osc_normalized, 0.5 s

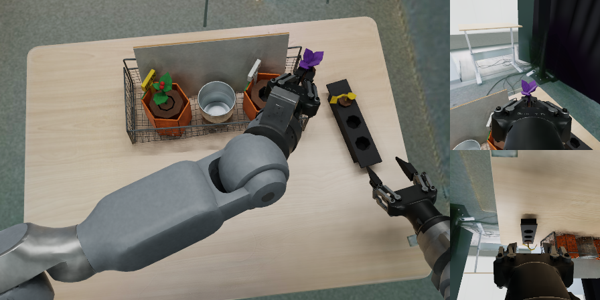R 378 -290 90, 83 17 -53, -20 98 0, 58. L 536 -151 218, 75 -46 -47, -52 -85 0, 6. Camera 100 46 1077, 33 -4 -94, -11 -99 0

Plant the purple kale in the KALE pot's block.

[-0.005, 0.001, -0.001, 0.000, 0.000, 0.000, -0.14, 0.107, 0.302, -0.171, -0.003, 0.003, 0.226, 1.00]
